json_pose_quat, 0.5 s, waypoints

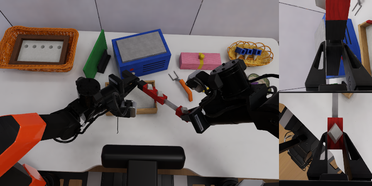R 198 -121 215, 18 50 -85, 65 -71 -28, 20. L 326 24 153, 65 -71 -27, -40 -3 -91, 22. Camera 18 8 744, 41 0 -91, 4 -100 2
{"right": {"position": [0.198, -0.121, 0.215], "rotation": [0.213, -0.907, -0.319, -0.173], "gripper": 0.020}, "left": {"position": [0.326, 0.024, 0.153], "rotation": [0.128, -0.405, 0.685, -0.591], "gripper": 0.022}}

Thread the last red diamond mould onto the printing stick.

{"right": {"position": [0.224, -0.092, 0.202], "rotation": [0.213, -0.907, -0.321, -0.172], "gripper": 0.000}, "left": {"position": [0.326, 0.023, 0.153], "rotation": [0.126, -0.403, 0.685, -0.593], "gripper": 0.000}}
